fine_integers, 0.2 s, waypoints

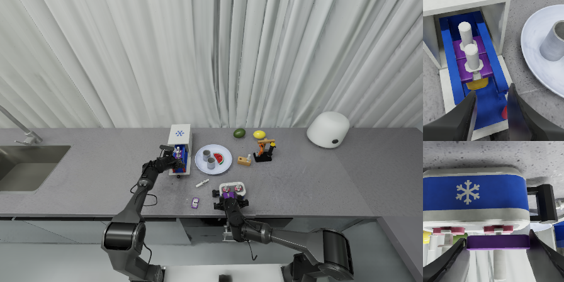R 273 -38 91, 80 7 -59, -8 100 1, 49. L 461 220 117, 67 -21 -71, -32 -95 -2, 27. Camera -64 31 822, 69 0 -73, -2 -100 -2
27252,-3806,9141,-840,22008,518,4907,46062,22017,11706,27726,-4619,11508,2718

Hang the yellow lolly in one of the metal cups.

27247,-3817,9120,-707,22033,552,692,48195,22584,13349,26563,-6204,11806,2822
